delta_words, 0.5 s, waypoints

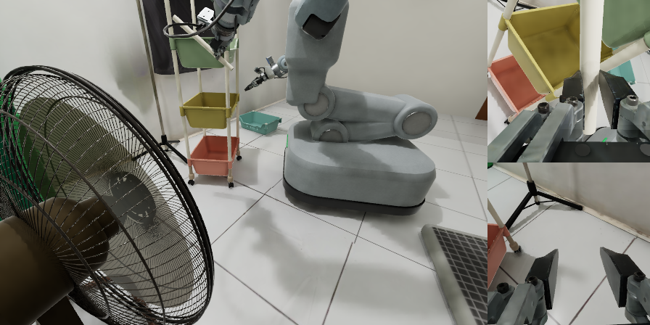R 18 275 1467, -83 54 -9, -8 4 100, 39. L -84 42 790, -23 53 82, 59 -60 55, 15. Camera 657, 0 50 87, 100 0 0

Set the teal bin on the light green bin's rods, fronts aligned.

R right 18 down 120 away 90 tipaway 4 cw 18 tipright 6 open 1 L left 20 up 109 away 70 tipaway 19 cw 7 tipleft 14 close 15
